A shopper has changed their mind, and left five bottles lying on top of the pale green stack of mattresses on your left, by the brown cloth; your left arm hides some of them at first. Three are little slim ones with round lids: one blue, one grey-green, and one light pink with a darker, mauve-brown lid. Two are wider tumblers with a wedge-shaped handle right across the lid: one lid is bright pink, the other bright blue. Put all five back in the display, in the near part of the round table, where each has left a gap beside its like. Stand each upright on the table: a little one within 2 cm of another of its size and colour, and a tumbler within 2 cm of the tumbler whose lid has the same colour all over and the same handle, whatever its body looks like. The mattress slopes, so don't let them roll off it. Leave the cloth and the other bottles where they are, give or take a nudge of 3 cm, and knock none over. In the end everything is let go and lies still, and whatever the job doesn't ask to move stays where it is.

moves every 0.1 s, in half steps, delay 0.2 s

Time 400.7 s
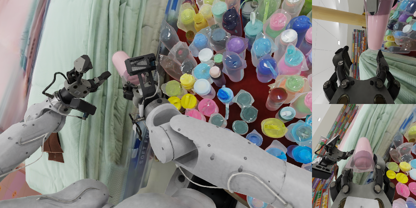C562 R421617292437528572569563536055e532607212 L394606303578511562503598479075e354548204

R539530451493492465490 L453454495
R540530453493490465490 L469470500
R540532453492488463490 L487488501
R541530455492488463490
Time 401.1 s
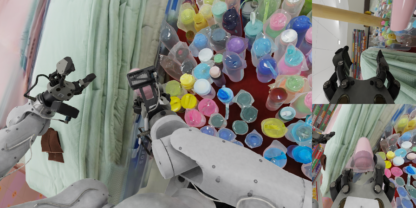C562 R428624282442549565580546537055e536597207 L387599302577510563503598480075e354547199

R540530453493488465490
R540532453491486466490
R537534452489486467490
R538534454489484467490
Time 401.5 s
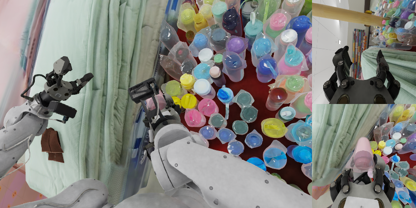C562 R436632272451567555586528543055e537587202 L386599301577510563503598480075e354547198

R538534454489482467490
R539536456488484468490
R536536455486482469490
R533540455484480470490
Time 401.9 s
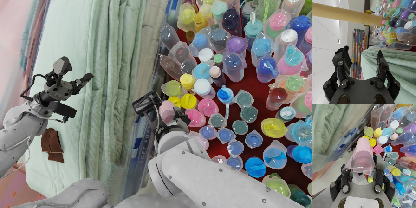C562 R442638263460580544585514551055e536580198 L386599301577511563503598480075e354547198

R534540456484480470490
R533542457485480471490
R533542457484480472490
R533546457482478474490
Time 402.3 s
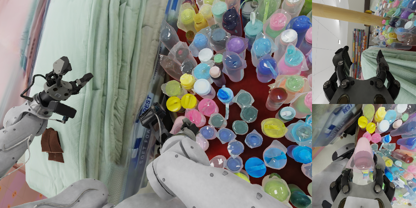C562 R450647253475593528577502563055e533575197 L386599301577511563503598480075e354547198

R531548458482478474490
R529550462480478475490
R527552463478478476490
R520554472483482482490
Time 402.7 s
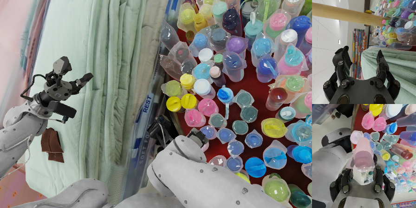C562 R456656245488598514567498574055e529574198 L386599301577511563503598480075e354547198

R516552479487488489490
R513544483490492492490
R507526489494496494490
R501522495
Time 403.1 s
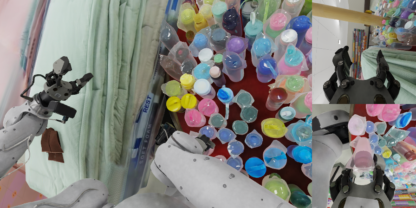C562 R460665240498600503558499581055e525575202 L386599301577511563503598480075e354547198

R501524497
R501526497
R500522496
R500518496
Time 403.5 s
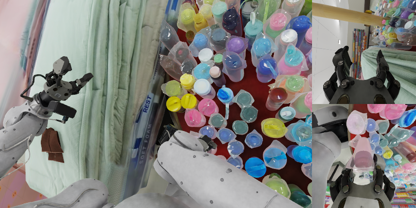C562 R460670239500600501557499582055e524577204 L386599301577511563503598480075e354547198

R501514497
R501514497
R501514497497498499490
R501514497
